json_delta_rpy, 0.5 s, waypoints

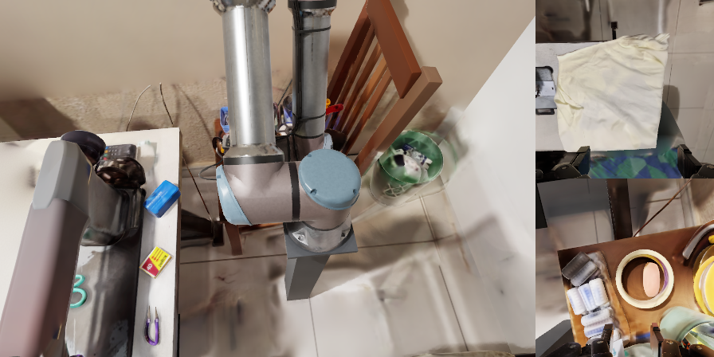R 138 -553 -198, 5 -1 -100, -16 -99 0, 40. L 376 337 413, 46 1 -89, 2 100 3, 87. Camera 142 14 765, -4 -49 -87, -99 10 -1

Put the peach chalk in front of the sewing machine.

{"right": {"position": {"x": 54.8, "y": -33.1, "z": -73.1}, "rotation": {"roll": 0.1, "pitch": 2.6, "yaw": 1.0}}}
